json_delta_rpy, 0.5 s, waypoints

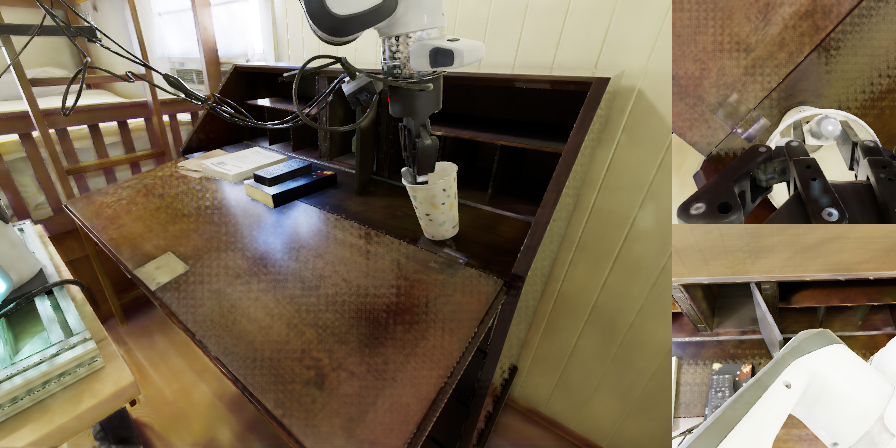R 532 -425 90, 11 -11 -99, 71 71 0, 31. Camera 71 -670 285, 64 60 -47, 68 -73 -1

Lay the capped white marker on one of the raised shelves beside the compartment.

{"arm": {"position": {"x": 3.0, "y": -4.1, "z": -4.7}, "rotation": {"roll": 0.1, "pitch": -0.2, "yaw": 0.3}, "grip": 0.34}}
